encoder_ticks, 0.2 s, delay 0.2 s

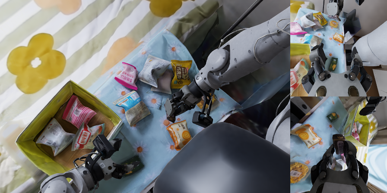R joints -138 44 94 -122 -77 13 -26, 258 -123 198, 2 82 -57, 66 42 62, 30. L joints 7 -26 24 -112 24 -40 2, 249 75 231, -16 -90 -41, -94 1 35, 82. Camera 223 29 1179, 14 -12 -98, -66 -75 0
473,2543,3120,665,1170,2197,1754,30,2129,1756,2317,777,2325,1588,2067,82

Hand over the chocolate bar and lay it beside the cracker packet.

356,2473,3212,729,1157,2304,1614,25,2219,1714,2307,838,2298,1569,2241,98
